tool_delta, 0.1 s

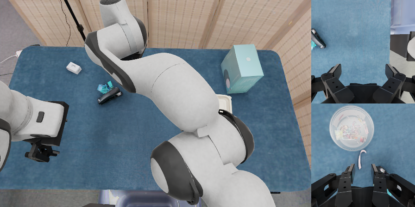R -108 716 429, 5 99 -14, -28 -12 -95, 31. L -266 524 104, 2 100 -1, -6 -1 -100, 85. Camera 831, 1 93 36, 100 -1 0

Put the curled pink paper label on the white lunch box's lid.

R490489536501503501501
